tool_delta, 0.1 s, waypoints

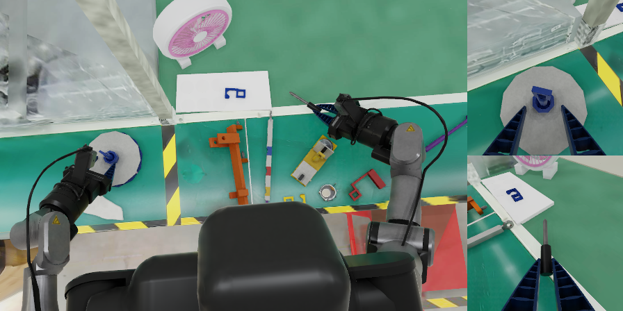R 246 1102 322, -67 56 48, 58 0 81, 16. L -357 1077 162, 22 70 67, 95 0 -31, 49. Camera 1147, 0 99 17, 100 0 0

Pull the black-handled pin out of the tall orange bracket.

R489500509500500500484 L500500500500500501501
